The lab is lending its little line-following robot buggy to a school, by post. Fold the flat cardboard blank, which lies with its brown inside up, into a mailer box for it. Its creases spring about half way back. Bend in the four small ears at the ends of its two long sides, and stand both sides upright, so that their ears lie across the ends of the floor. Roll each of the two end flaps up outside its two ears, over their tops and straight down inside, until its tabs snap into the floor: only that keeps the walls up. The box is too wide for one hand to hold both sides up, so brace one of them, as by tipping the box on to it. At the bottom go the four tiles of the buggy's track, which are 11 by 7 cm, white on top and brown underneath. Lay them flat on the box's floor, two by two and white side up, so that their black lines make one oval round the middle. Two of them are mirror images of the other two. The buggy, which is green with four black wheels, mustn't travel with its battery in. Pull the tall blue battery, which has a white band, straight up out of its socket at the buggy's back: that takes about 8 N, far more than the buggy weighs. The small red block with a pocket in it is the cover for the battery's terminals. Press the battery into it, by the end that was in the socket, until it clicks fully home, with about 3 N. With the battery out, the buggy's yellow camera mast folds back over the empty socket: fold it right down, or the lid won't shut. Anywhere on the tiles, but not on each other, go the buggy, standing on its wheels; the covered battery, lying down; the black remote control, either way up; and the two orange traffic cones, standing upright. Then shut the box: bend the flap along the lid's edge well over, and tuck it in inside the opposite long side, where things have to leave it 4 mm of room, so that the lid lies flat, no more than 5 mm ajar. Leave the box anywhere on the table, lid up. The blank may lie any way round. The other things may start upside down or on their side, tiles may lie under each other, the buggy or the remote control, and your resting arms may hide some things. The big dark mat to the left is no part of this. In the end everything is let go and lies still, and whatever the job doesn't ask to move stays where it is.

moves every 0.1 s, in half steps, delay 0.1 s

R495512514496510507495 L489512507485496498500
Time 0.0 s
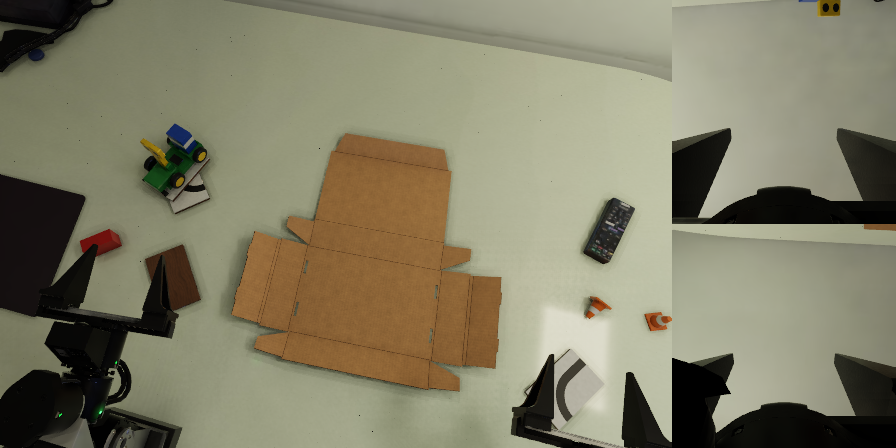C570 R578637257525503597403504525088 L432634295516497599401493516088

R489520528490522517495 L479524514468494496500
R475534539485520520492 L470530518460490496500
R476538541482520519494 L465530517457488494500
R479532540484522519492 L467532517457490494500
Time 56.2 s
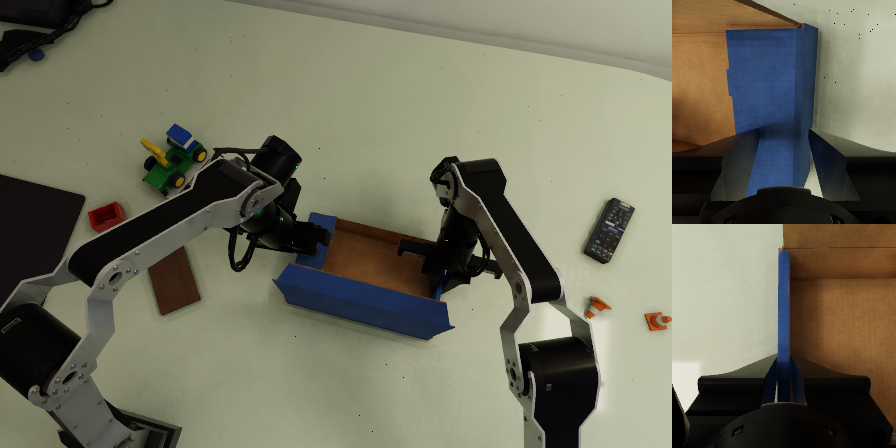C570 R543685289491590458404503527008 L487676306533594494409534525041

R499504504 L504530493500502515500
R499504502 L502524493499502511500
R499504504 L500518492498502507500
R501504504 L498516492
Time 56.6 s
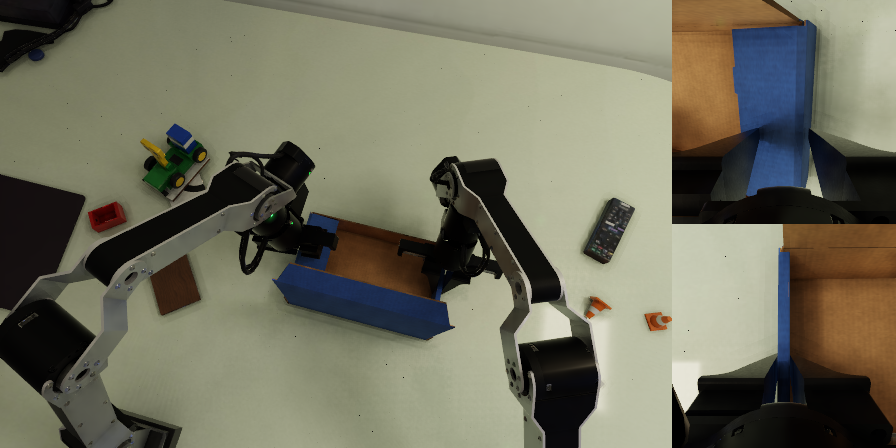C570 R543685289491590458404503527008 L488678306528596495408528526041

R501504504 L499514494
R499504502 L500514494
R499504504 L499514494
R499502504 L499512494
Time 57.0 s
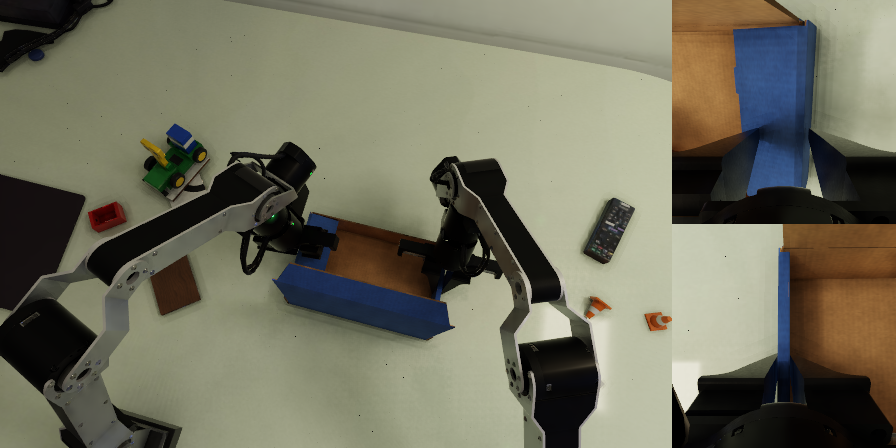C570 R543685289491590458404503527008 L488678306527596495407528526041

R499504502 L499508496
R500504502 L499504496
R501504504
R499502504
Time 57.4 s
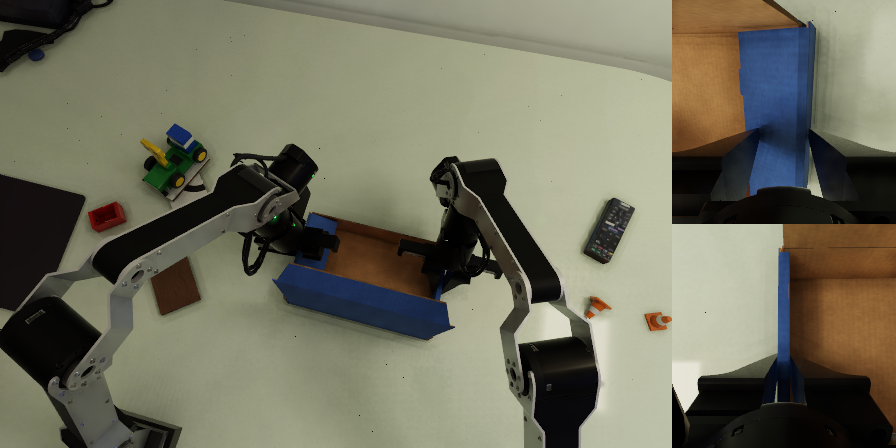C570 R543685289491590458404503527008 L488679305527596495407527526041

R499504504
R499504502 L501508498501500506500
R499504502 L501514498502500510500
R501504504 L501518498503500514494
R499502504 L500516500504500515494
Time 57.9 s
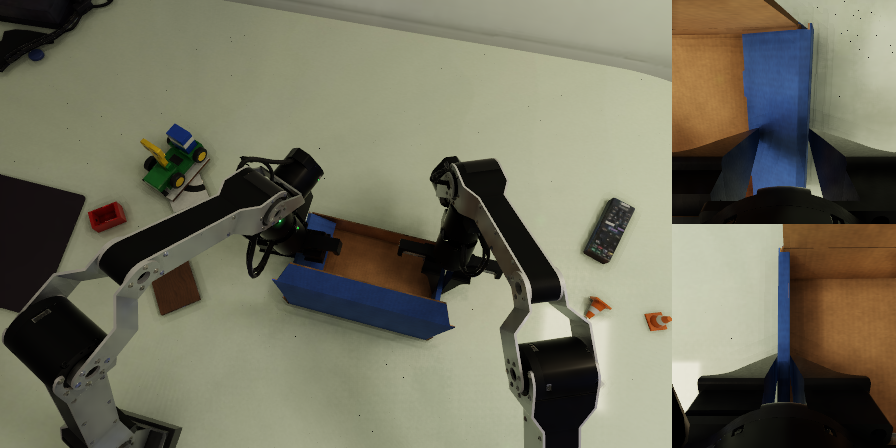C570 R543685289491590458404503527008 L488681305522597496406522526040

R499504504 L499514502504500515490
R499504504 L499514502504500515492
R499504502 L497516503504500515488
R500504502 L495516503504500517491
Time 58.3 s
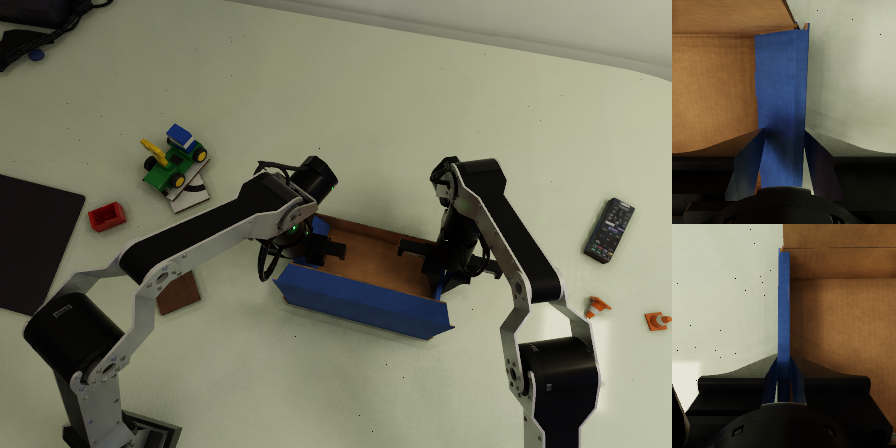C570 R543685289491590458404503527008 L487684305511599499404511527029

R501504504 L495514503504500515485
R499502504 L493510504503500514488
R499504504 L493506504502500508481
R499504504 L495504503500500502485
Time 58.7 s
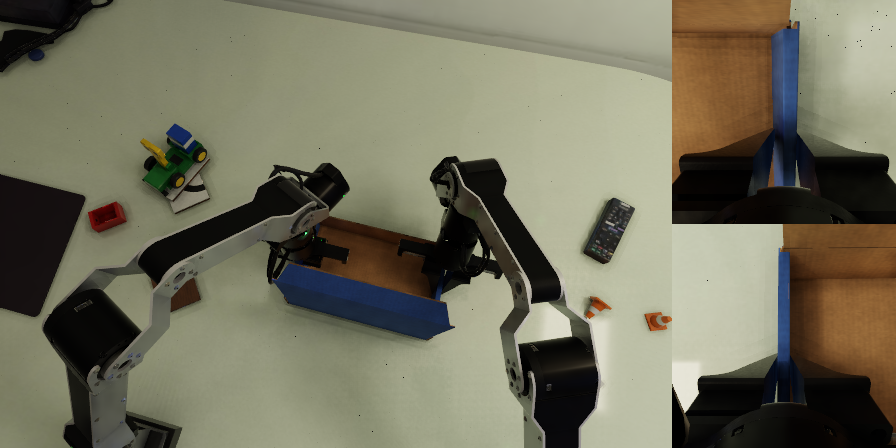C570 R543685289491590458404503527008 L485686305500600501404500527013

R499504504 L499502502500498500491
R499504502 L499502502500498498493
R500504502 L500502502500500498493
R500504502 L500502502500500498493
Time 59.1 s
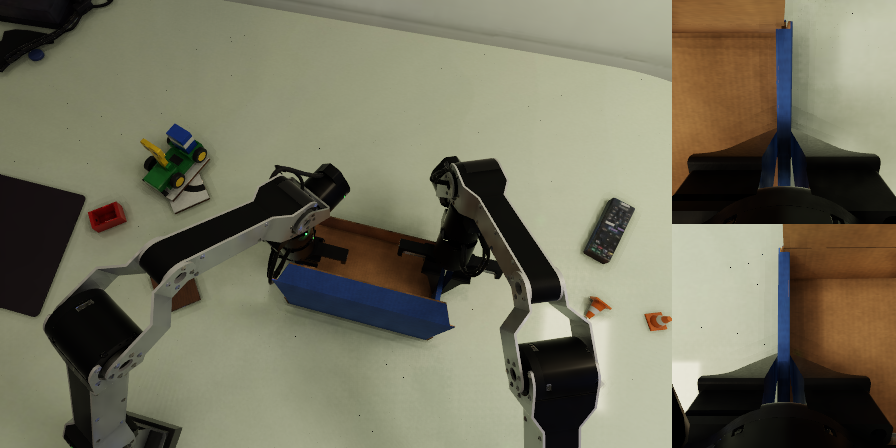C570 R543685289491590458404503527008 L485686305499600502404499527008

R499502504
R499502504
R499504504
R499504502
R499504502
R500504502
R499502504
R499502504
R499502504 L502496500501500498514
R499504504 L502492501505500495511
R500504502 L502460501507500494508
L503426503509500494500
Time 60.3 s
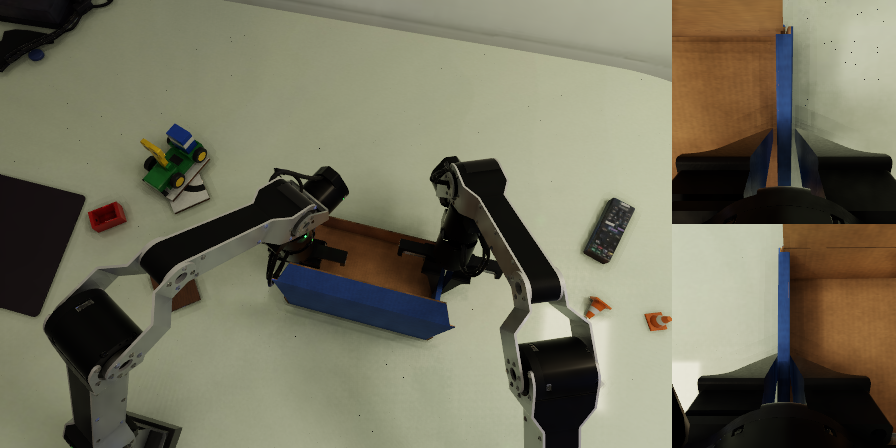C570 R543685289491590458404503527008 L484687304499600501404499527018

R499502504 L508416508508500492500
R499502504 L510420498497500495495
R499502504 L507428478482500501495
R499504502 L507430469472500505492
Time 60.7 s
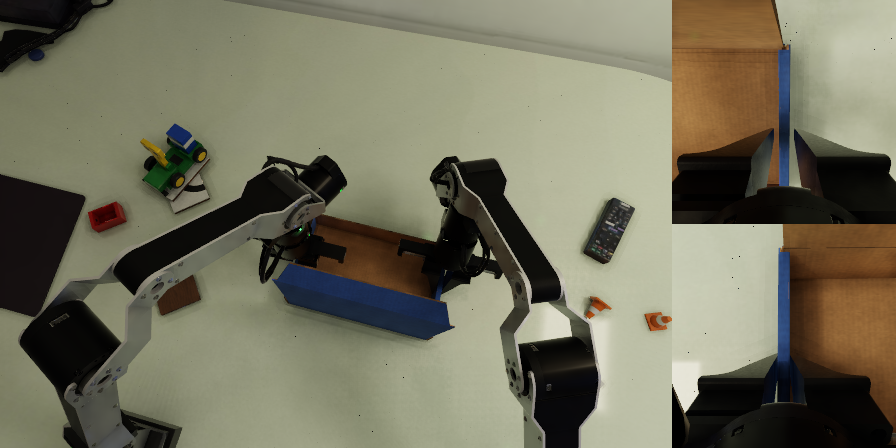C570 R543685289491590458404503527008 L484676302500600497404501527016

R499504502 L510436466469500506495
R500504502 L507448463467502507495
R500504502 L507452461467502507500
R499502504 L504458451476502504494
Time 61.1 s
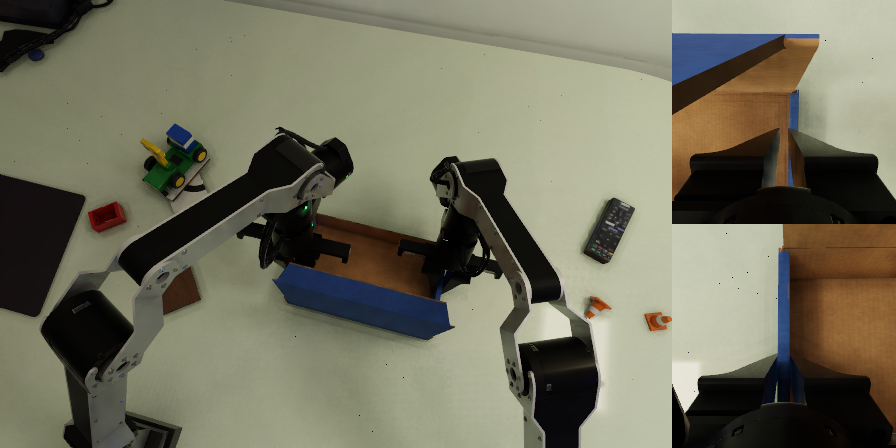C570 R543685289491590458404503527008 L484665294495596473403502526005

R499502504 L502464444486502502500
R499502504 L495474433500502500500
R499504502 L489476426510502498500
R499504502 L493478448511502495500
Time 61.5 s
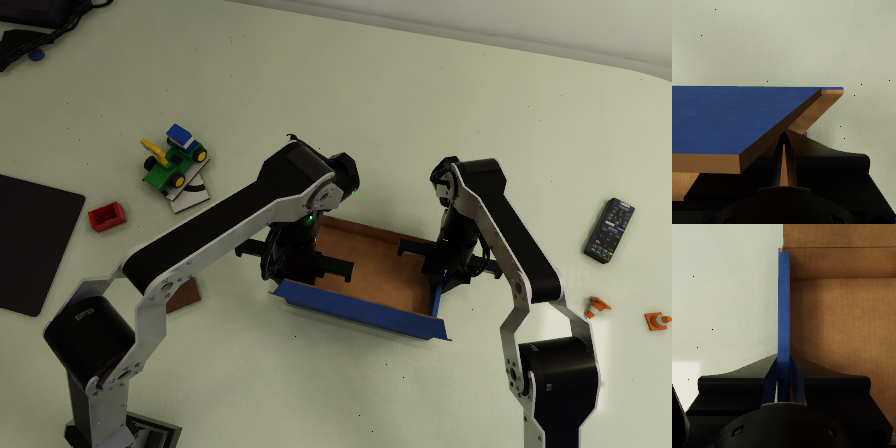C570 R543685289491590458404503527008 L484662283492593465403502526000

R499502504 L490492451521502495500
R501502504 L487508448535500491500
R500504502 L486500454525504492500
R499504502 L484508455525504492500
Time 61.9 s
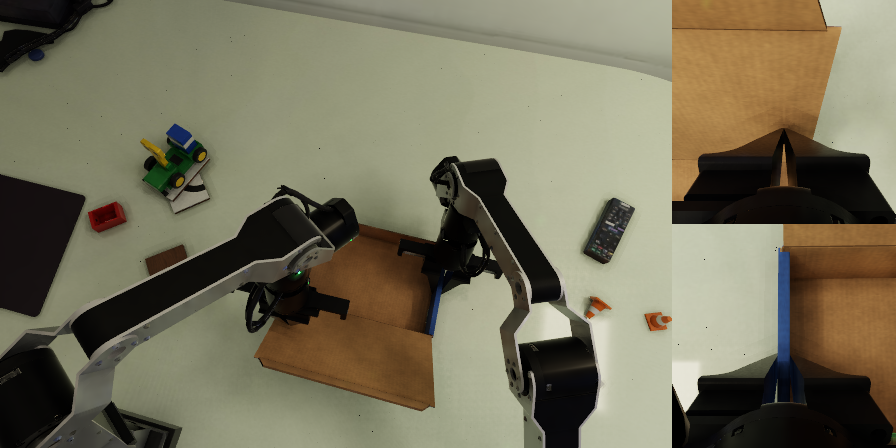C570 R543685289491590458404503527008 L482663273494597477404501526000

R499502504 L485528458535500491500
R499502504 L488520462525502494500
R500504502 L489528466517504496500
R500504502 L494544475521500495500
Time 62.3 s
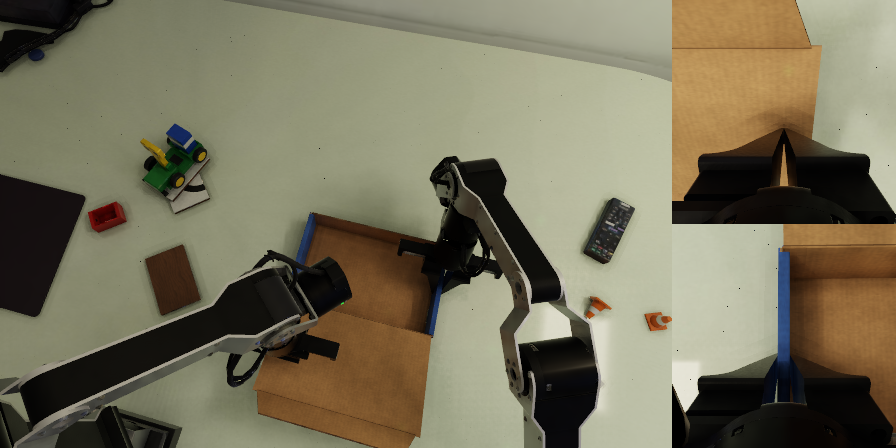C570 R543685289491590458404503527008 L480669265497600493404499526000

R499502502 L492534477515502496500
R499502504502502500514 L480488503506504499520
R499502504502500500507 L474450534505500497520
L472434551507498494515
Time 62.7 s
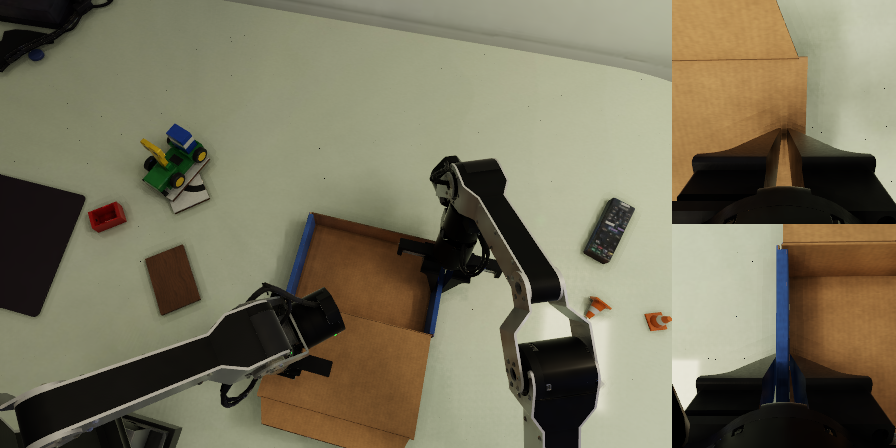C570 R543686290491591460404502527013 L477674263496600499404497528011

R500476492501500498504 L472430553506498492523
R500466494506502499500 L474436550505498495521
R500464498510502498500 L478442543505498495512
R500472498508500498500 L482452536505498495500
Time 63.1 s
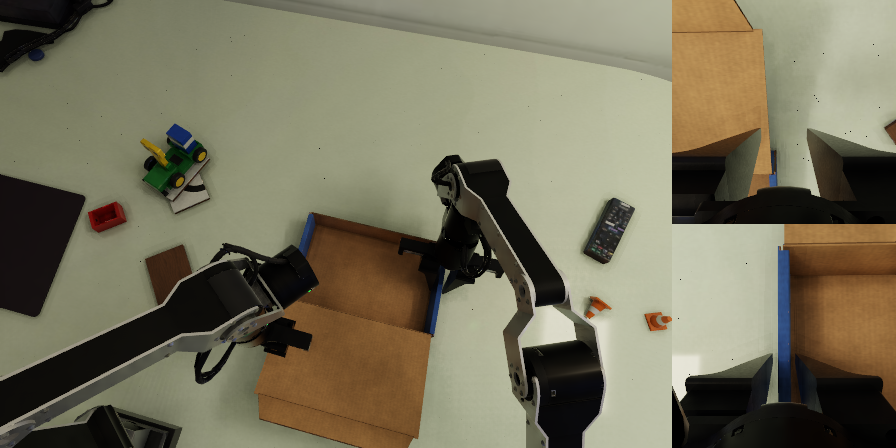C570 R544684290492592462404503527020 L471664271497600499404497528039

R499484496 L491466523505498495500
R499480496506500499500 L497478513505498497500
R500474498510500498500 L500484506505500497500
R498468499510500498500 L501486506
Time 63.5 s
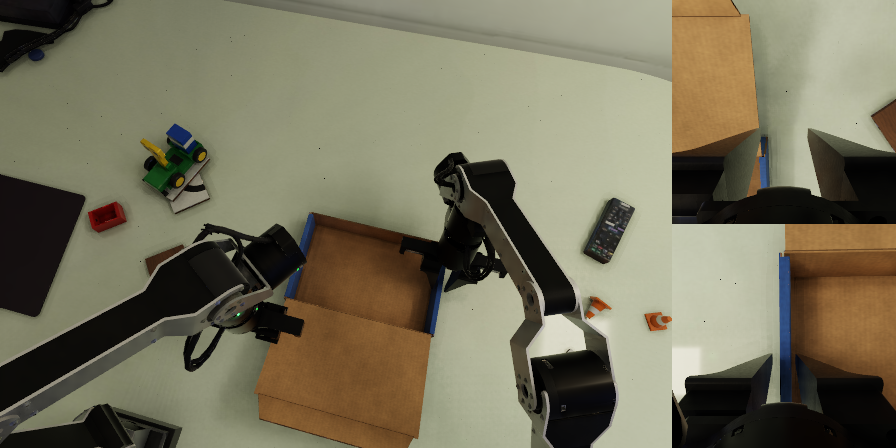C570 R544681290493594467404502527020 L469661274498600499404498527039

R498472499508500498500 L501486506
R499478496 L501488506
R499480496506500499500 L501490504
R499480496505500497500 L499494502
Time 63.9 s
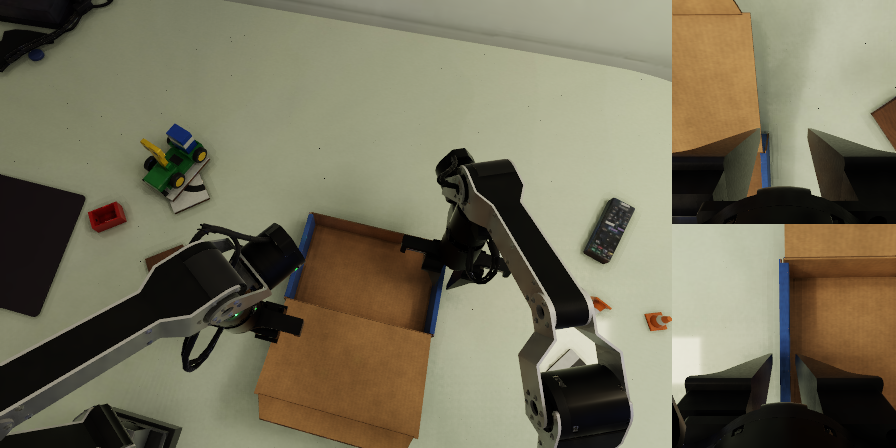C570 R544677290494596471404502527020 L469659274499600501404499527039

R497480497506500499500
R497486497
R499492496
R500494498
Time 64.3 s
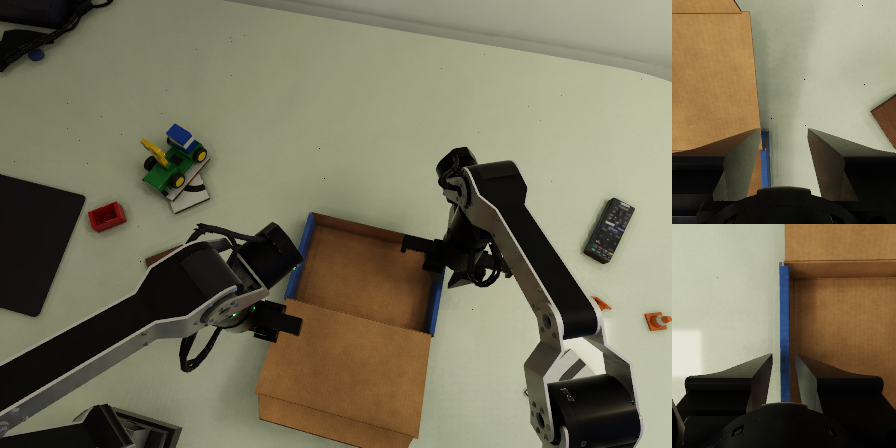C570 R544675290495597474404502527020 L469659274499600501404499527039

R500494498
R500496498
hold
hold
hold
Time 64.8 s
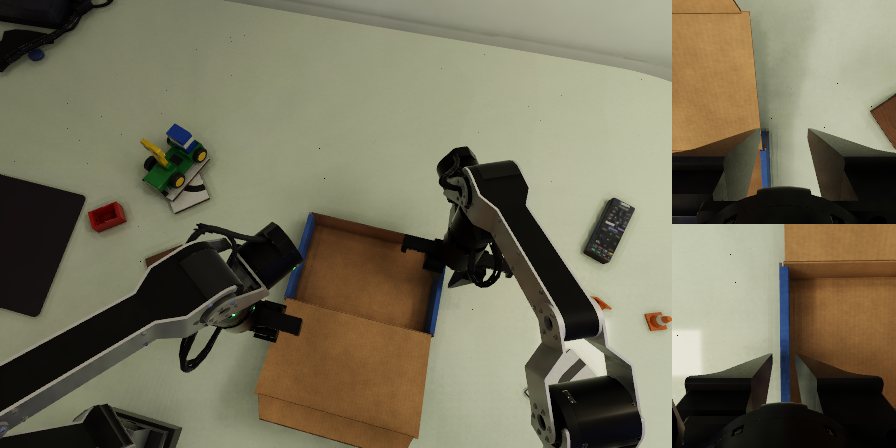C570 R544674290495597475404502528020 L469659275499600501404499527039

hold
R524500479503508497516 L483508504506492500513
R546500461505516497516 L465516509513482501512
R561498449507522494509 L455522509516476500507
R565500448507522494518 L453524510516478500513
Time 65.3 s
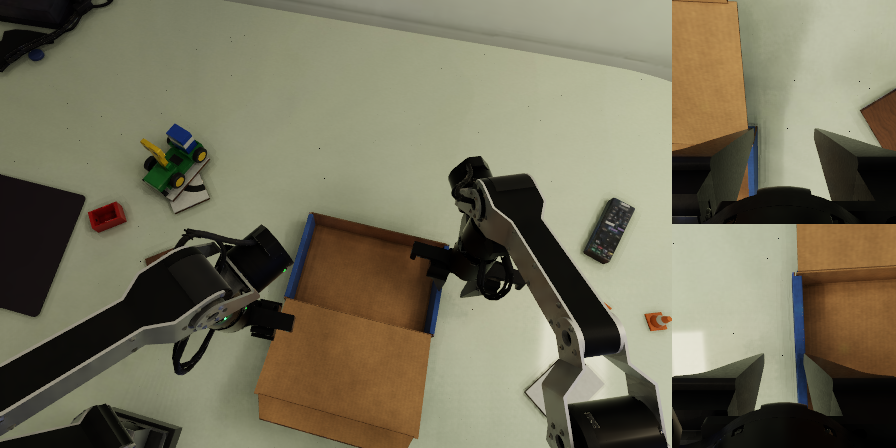C570 R549674286495597478406503534035 L465660276498600507402497520050

R560502445507520494517 L453524508517478502513
R560502445507522496510 L453524508519478501508
R560502445507522496518 L454524508518478499513
R561502447507522494517 L453524508516478500512
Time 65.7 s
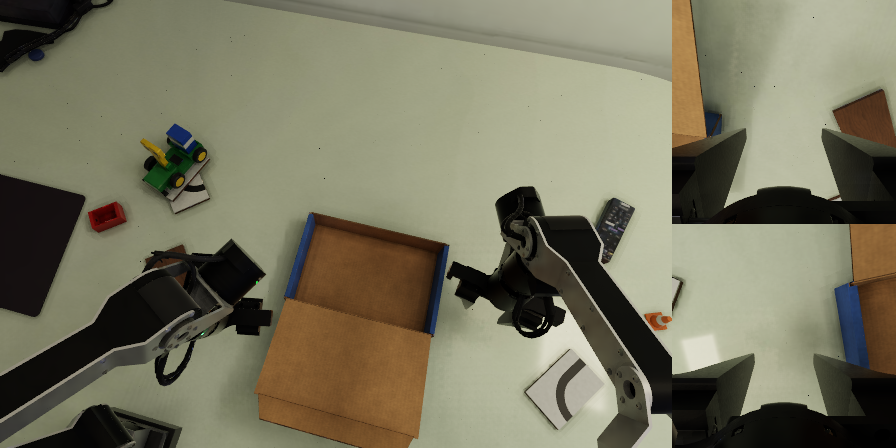C570 R560674276495599484412503548055 L456664279495598519400494505065

R561502447507522494510 L453524508516478500507
R559502448507522496518 L453524510516476500513
R561502447507522496517 L453524510518476499513
R559502450507520496510 L453524508518478499508
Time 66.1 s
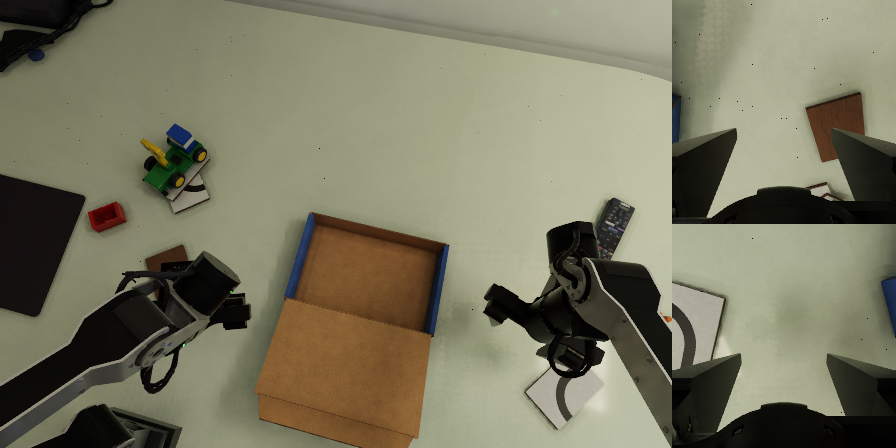C570 R572674267496599489421503561079 L447668281491595530401494490082

R559502450507520494500 L454524508516478500500
R557502450507520494500 L454524508516478500500
R551502456507518496500 L461522508515480500500
R537502468505512497500 L470518506510484499500
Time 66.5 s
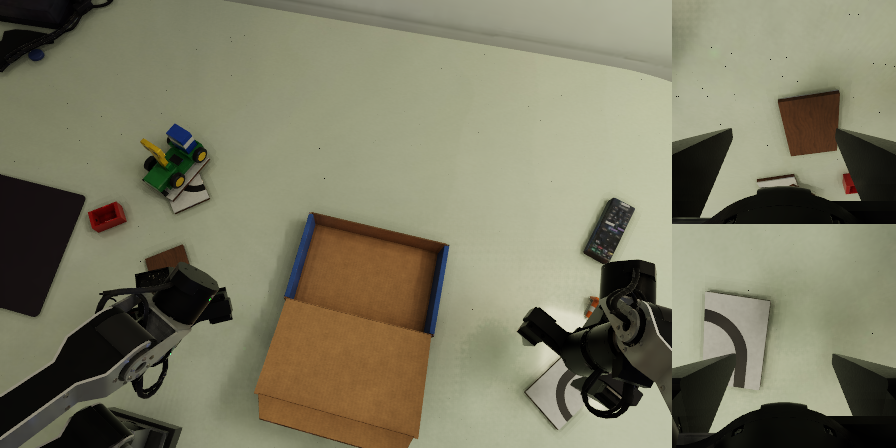C570 R583674258498600494430502572084 L439672283486591540403496475086

R529508476503510497500 L479520507508488500500
R526514481503508497500 L482520509508490498500
R524516481504508499500 L483522506506490499500
R519512485504506499500 L485518504504492501500
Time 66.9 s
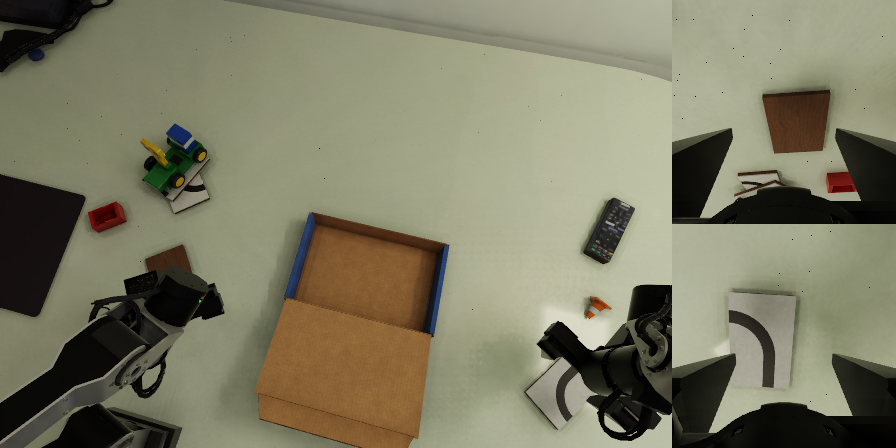C570 R589676253499600497436502576084 L434675285483588544405498468086

R515510488 L486516503504494501500
R512508491501504498500 L490514502502494500500
R512508491 L490514502502494500500
R513506493502504500500 L490514502
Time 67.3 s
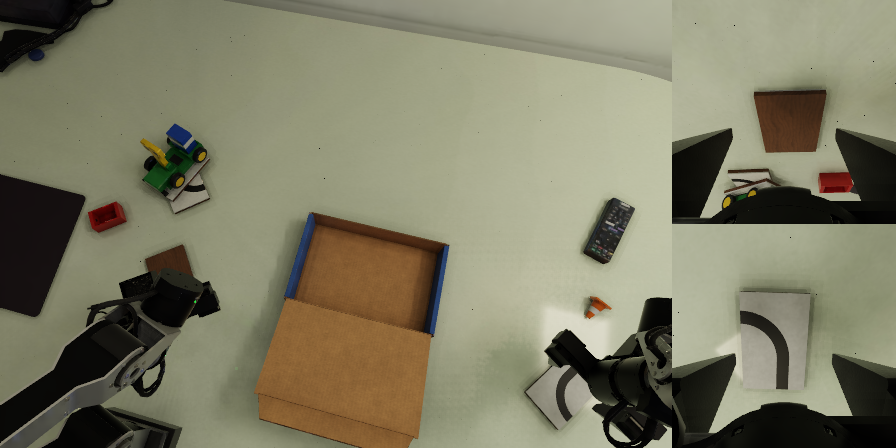C570 R591678251500600498438501578084 L432677286482587546407499464086

R515506492504504499500 L490516501500496502500
R511506495 L492514500
R505504497 L496510499
L497508497
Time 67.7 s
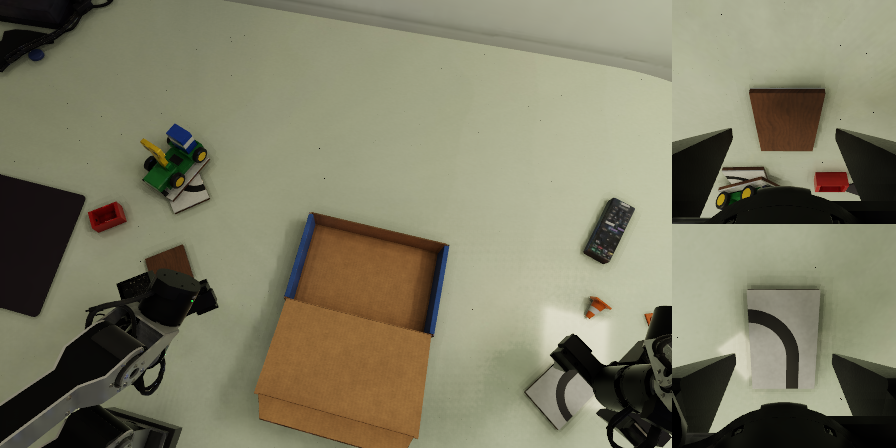C570 R593679249500600499440501580084 L431678287481586548407500462086

L499508496
L499508496
L500506498
L500506498
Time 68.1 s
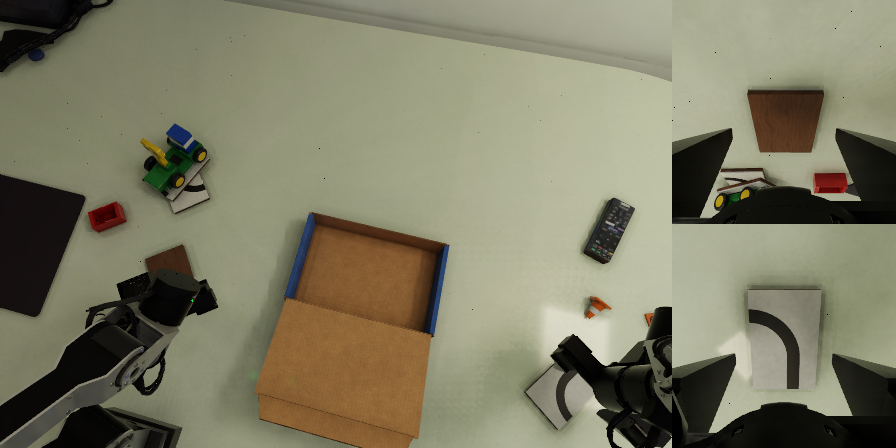C570 R593679249500600500440501580084 L431679287480586547408500462086

hold
hold
hold
hold
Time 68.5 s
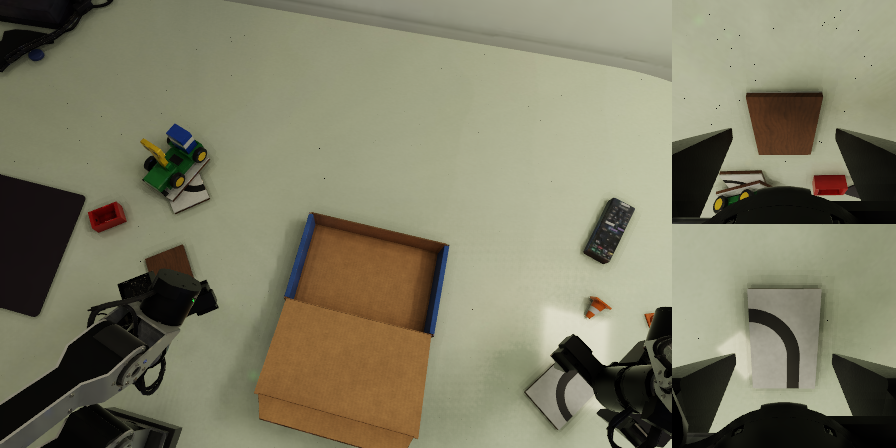C570 R593679249500600500439500580084 L431679287480586547408499462086

hold
R500530500 L495526514
R500560500 L489552528
R497554495 L486548516
R494540491 L485538506
R497532497 L492530508
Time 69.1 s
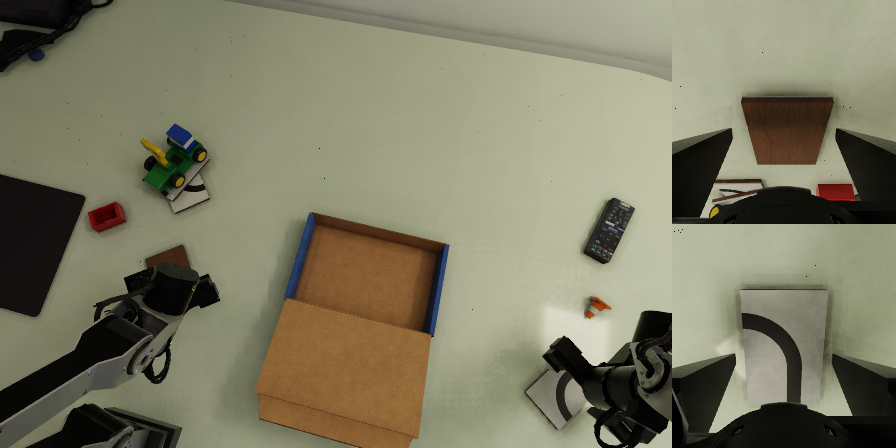C570 R594687250501600500439500580084 L429686291480586548407499462086

R498522499 L494520508
R495512495 L496512499
R498502500498502500470 L500504498500500500469
R500500500498502500470 L500502498500500500469
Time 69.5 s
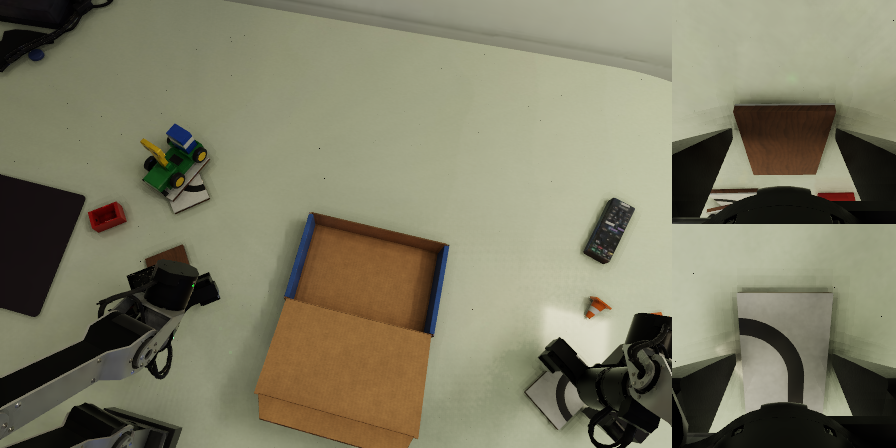C570 R594690249501600500440500580079 L428689292480586547408499462080

R500502500498500500482 L500500498500500500481
R500502498498500500484 L500500498500500500484
R500502498498500500484 L500500500500500500484
R500502498500500500484 L500500500500500500484
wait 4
R497472503500496500490 L505472503499500496490
R493446504500494500490 L511446503499502494490
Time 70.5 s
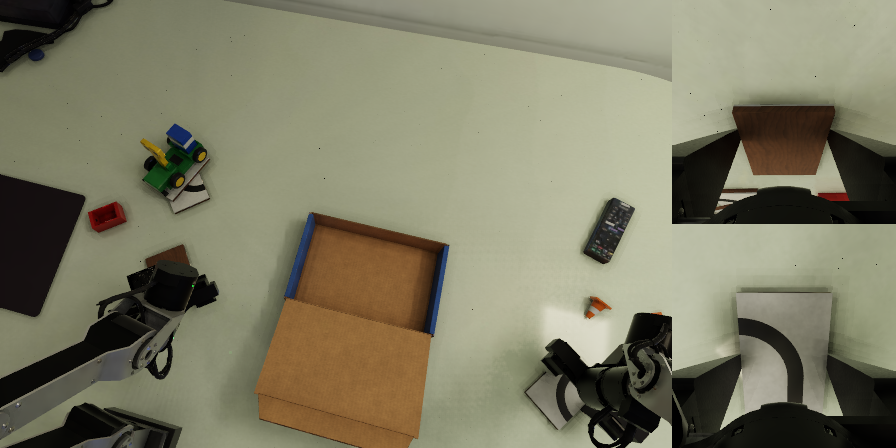C570 R593690249500600499440500580071 L428689292480586546408499462072

R486436512500480500490 L529434517501506479490
R484440525504466499490 L547434538505508464490
R475448525502460501490 L550442541502508460490
R473450523502460501490 L549448537500508461490
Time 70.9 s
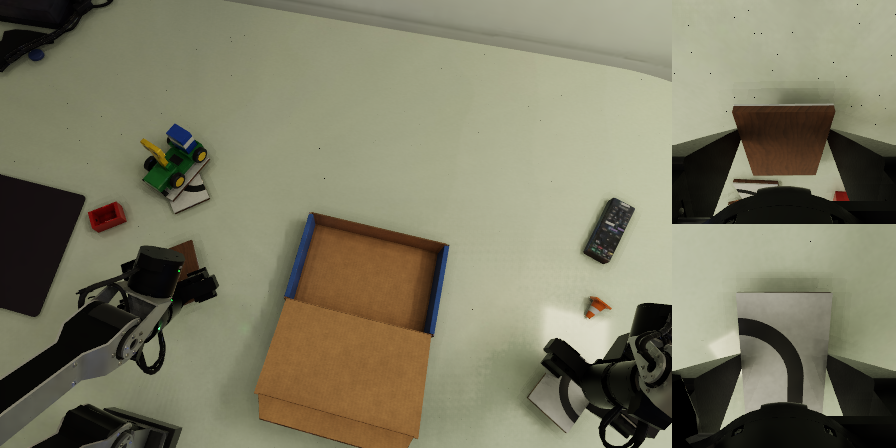C570 R590680250499600497427501569071 L435681293496590543406511467072

R468456527503462503490 L551452537500508461490
R464460528503462503490 L549454537499508463490
R460468529503462503490 L549456537497510464490
R458474531502460501490 L548462535495510464490
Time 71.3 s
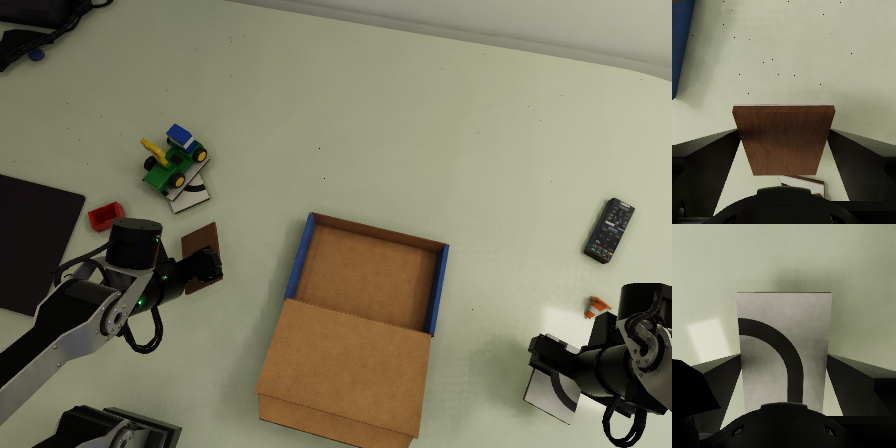C570 R584674254497600497412499547071 L446672299524589540411536472072

R457480532502460501490 L548464533495510464490
R456484530503460503490 L547464531495510464490
R454490528501462504490 L548464533494510462490
R454494528501462504490 L548464533494510462490
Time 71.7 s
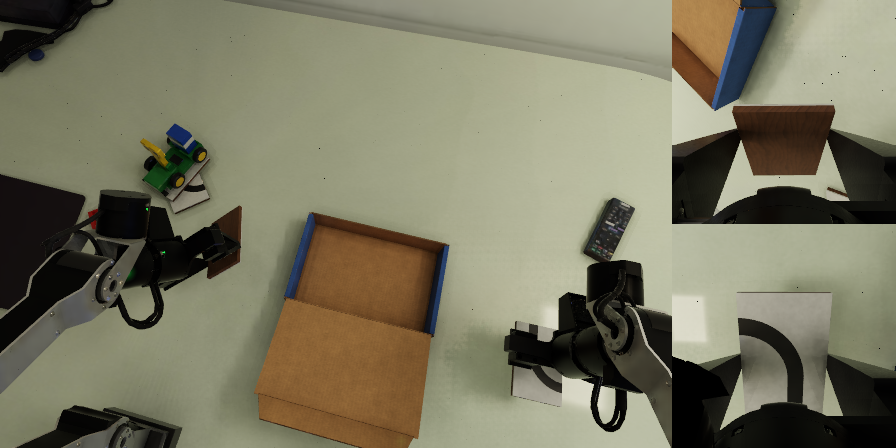C570 R575671259496600497402497521071 L456665303549581533421557477072

R454494530501460504490 L548466535495508464490
R454494530500462502490 L548464535495508464490
R452494531500462502490 L550464535496510462490
R452494529501460504490 L550466535496510462490
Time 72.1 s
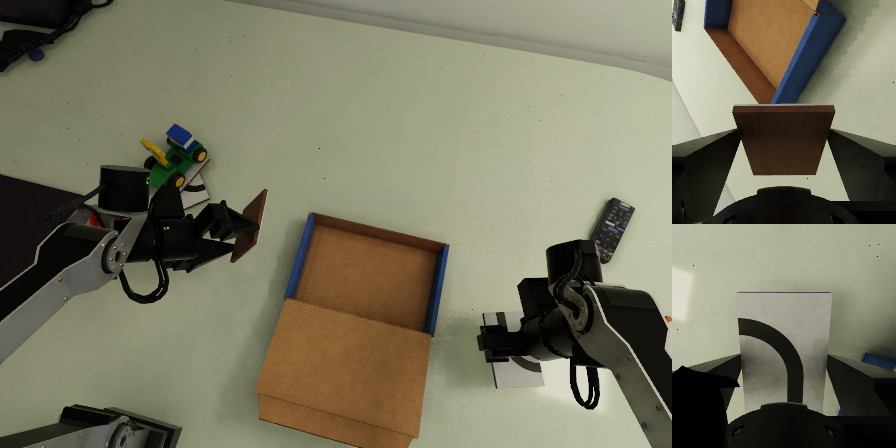C570 R567671264495600495400495494071 L466658308571566525437575479072

R454494530501460504490 L550468533495510464490
R454494530501462504490 L550468533493510465490
R452496531499462504490 L550466533494510462490
R452494529499460504490 L552466532496512462490
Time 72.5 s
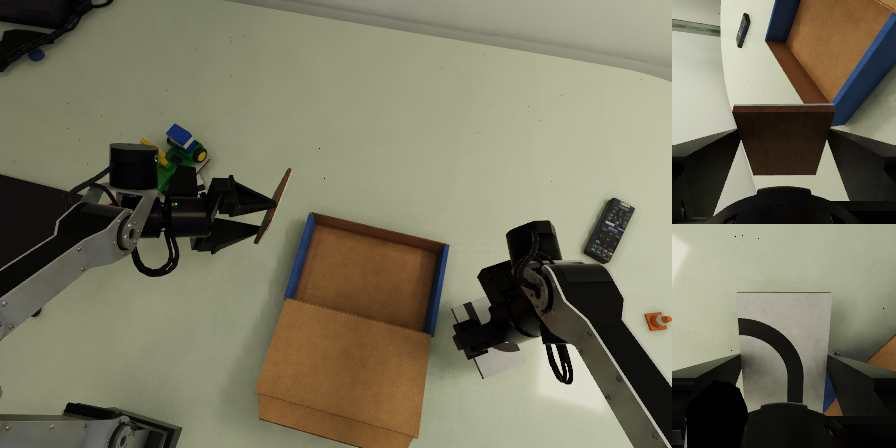C570 R558671270495600493406493467071 L476651314587546518458588479072

R452494531501460504490 L553468530497512464490
R452494531501462504490 L555470529495512464490
R452494531501462504490 L554470527497514464490
R452494531501462504490 L554470525497514464490
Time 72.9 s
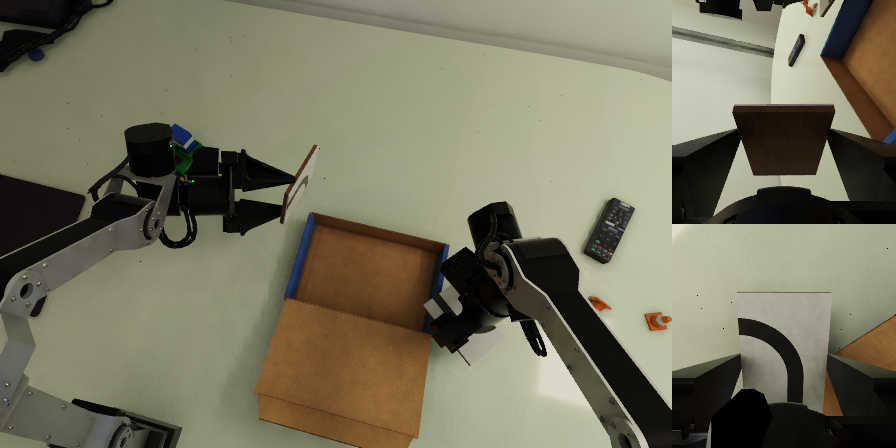C570 R549671275495599491419490442071 L486643320597521510482595476072

R452492531501462504490 L533486516501508479490
R452492531501460504490 L516502504504504493490
R452494531501460504490 L504502501
R450494531501462504490
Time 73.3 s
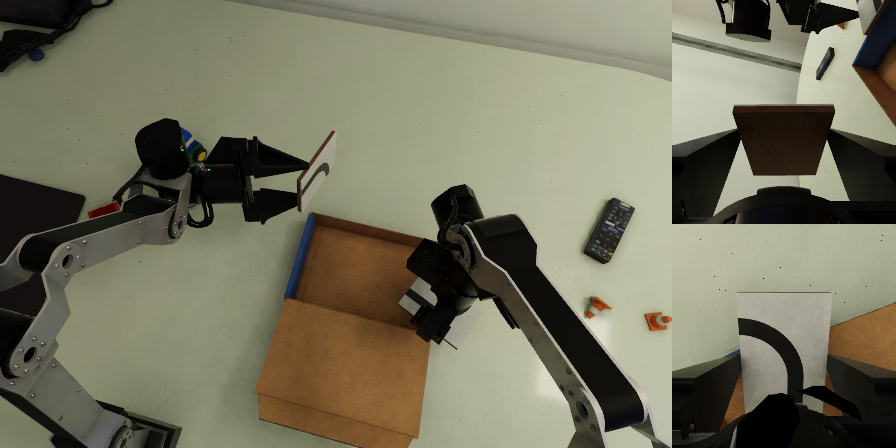C570 R540671280495599489439488422071 L491641322599509506493597477072

R454494528501466504490
R459492525501470504490
R468492521501476504490
R481492513502486501490
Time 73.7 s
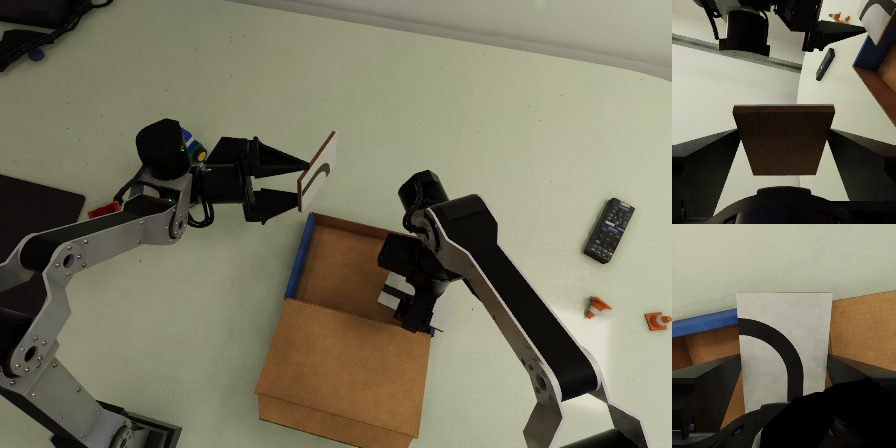C570 R533671285496599487458487410071 L491641322599509505493597477072

R486498510502490501490
R487504507500490502490
R487506507500490502490
R488504509500490500490
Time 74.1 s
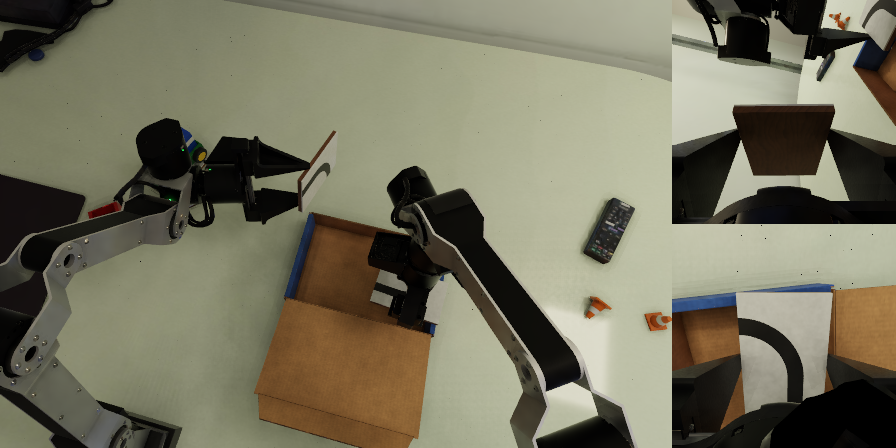C570 R530672287496599487465487407071 L491641322599509505493597477072

R486502510500490502490
R485502508502490501490
R489502507502490501490
R493498504502494500490
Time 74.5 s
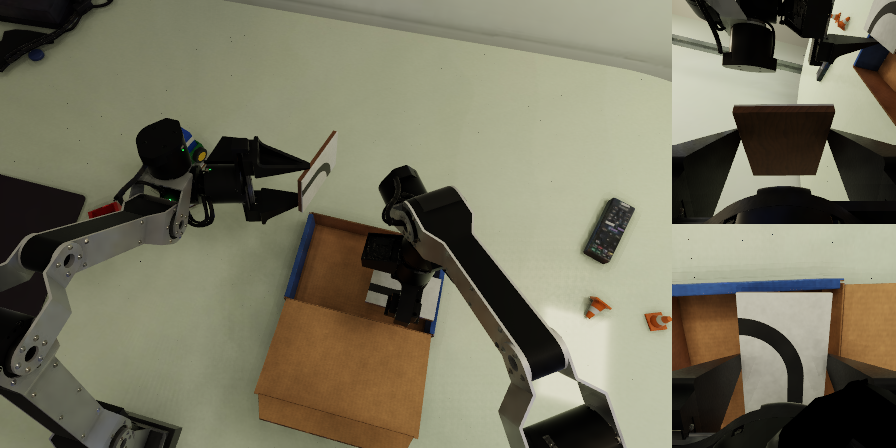C570 R528674288497599486471486405071 L491641322599509505493597477072

R497496505
R499494502
R499494502
R499494502
R499494502
R499494502
R499496502
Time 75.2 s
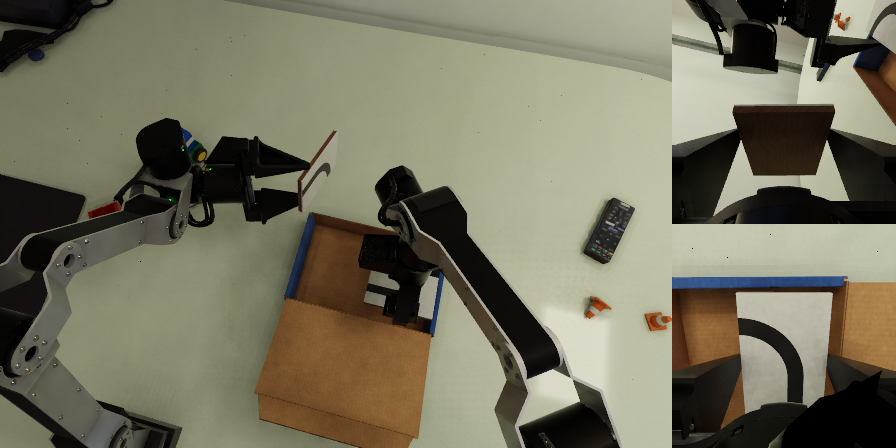C570 R527674288497599487473486405071 L491641322599509505493597477072

hold
hold
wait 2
R500524500499500502490
R500550502
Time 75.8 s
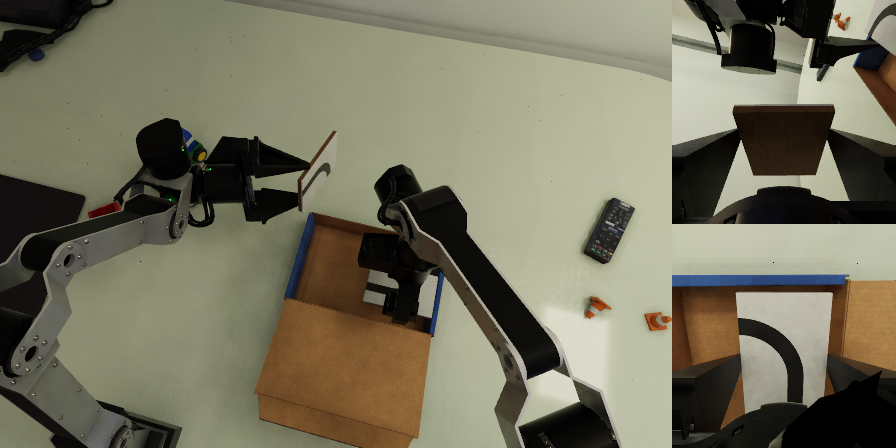C570 R527674289497599488473487405071 L491641322599509505493597477072

R504566499
R504570491
R504550493
R503534495
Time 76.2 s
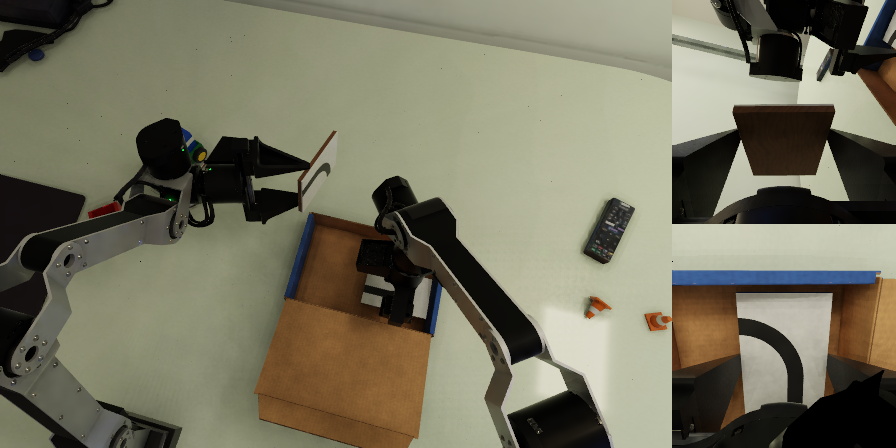C570 R527684289496599488474487404071 L491641322599509505493597477072

R503516497
R501508498
R501504498499500502514
R502502500499500502509
